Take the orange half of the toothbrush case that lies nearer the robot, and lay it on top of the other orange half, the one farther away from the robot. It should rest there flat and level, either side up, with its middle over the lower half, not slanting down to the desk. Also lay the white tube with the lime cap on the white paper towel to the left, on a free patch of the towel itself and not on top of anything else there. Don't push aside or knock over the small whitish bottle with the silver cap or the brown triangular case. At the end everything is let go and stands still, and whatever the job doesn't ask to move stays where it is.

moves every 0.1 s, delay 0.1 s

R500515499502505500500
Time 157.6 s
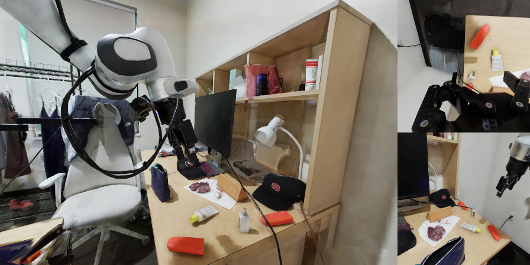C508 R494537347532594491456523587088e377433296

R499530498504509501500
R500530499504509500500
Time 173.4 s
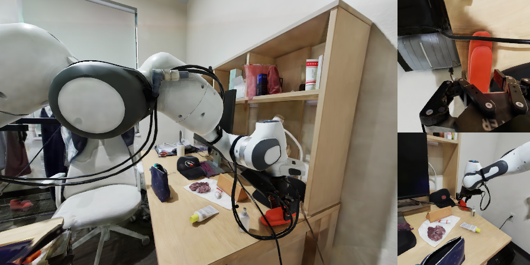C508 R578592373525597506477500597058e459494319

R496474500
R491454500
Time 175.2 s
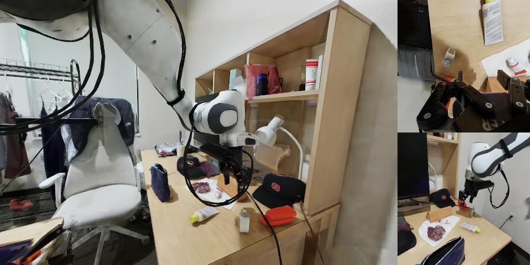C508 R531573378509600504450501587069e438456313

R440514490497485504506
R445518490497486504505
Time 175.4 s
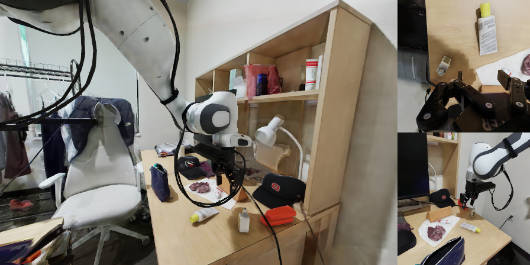C508 R523575378506600503446501584076e436454312

R457514490498488503500
R465514490498489503500
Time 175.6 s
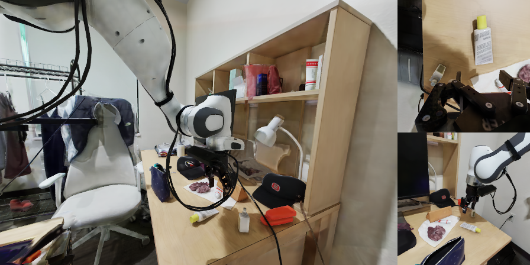C508 R518578378504600502442500582076e435453313

R472512490498490502500
R475512491498491502500
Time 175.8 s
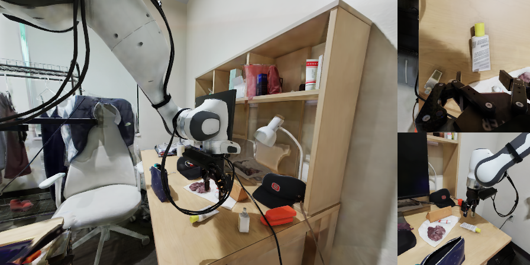C508 R515580378503600502440500580076e435453313

R478511493499491501500
R481510494499491501500
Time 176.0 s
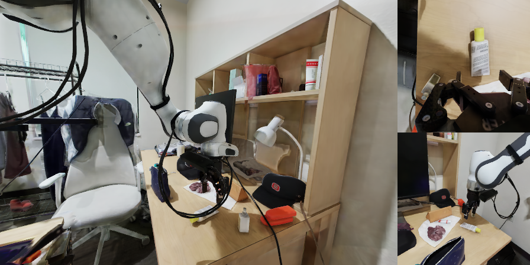C508 R513582377501600501439500579076e435453313

R483510495499492500500
R484509495499492500500
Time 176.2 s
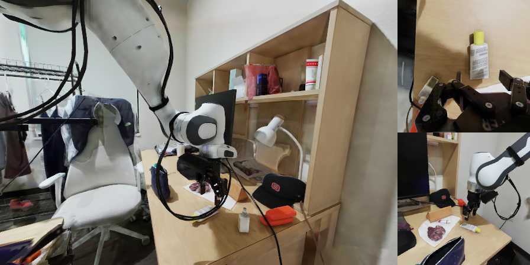C508 R512583377501600501438499578076e435453313

R485509496499492500500
R486510496499492500500
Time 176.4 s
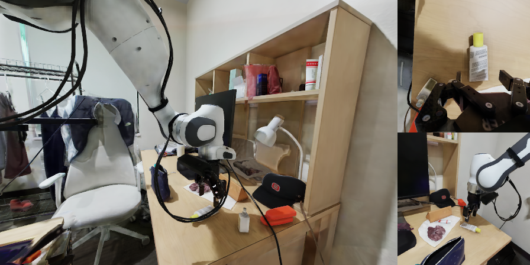C508 R511585377500600501437499578076e435453313

R487509496499492500500
R488506497499493500500
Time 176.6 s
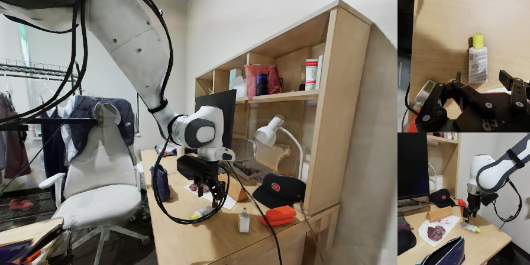C508 R510586376500600501436499577076e435453313

R490504497499493500500
R491502497499494499500
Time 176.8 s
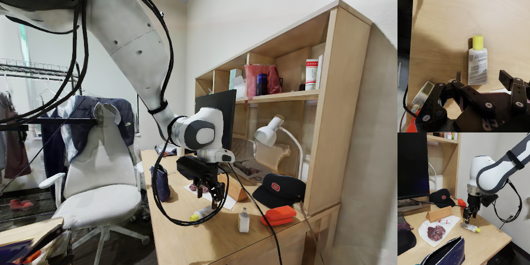C508 R509587376499600501436499577076e436454313

R491501497499494499500
R491501497499494499500
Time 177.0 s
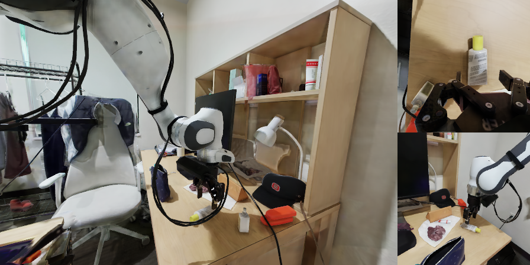C508 R509587377499600501435499576076e436454313

R491501496499494499500
R492500496499495499500
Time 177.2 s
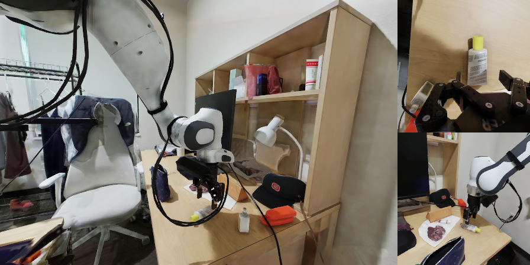C508 R508588377499600501434499575076e436454313

R494499496499497499500
R497497495
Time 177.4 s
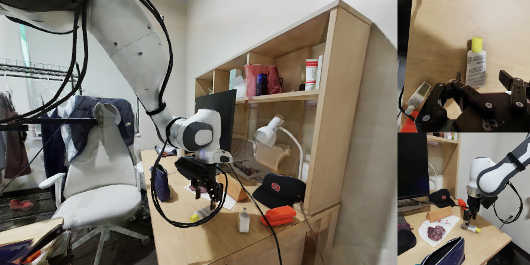C508 R508588377500600500432499574076e436454313

R499495495
R500495496
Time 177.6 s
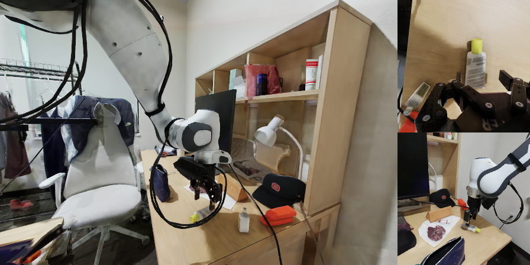C508 R507588376500600500432500573076e435453313

R500496498
R499498499
